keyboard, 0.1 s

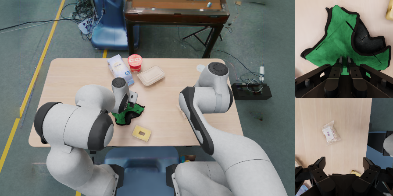R 258 805 339, 1 100 0, 3 0 -100, 85. L -131 1056 432, 0 100 2, -22 1 -98, 10. Camera 1105, 2 91 42, 100 -2 0

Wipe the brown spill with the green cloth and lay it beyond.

L> d2 s11 x10
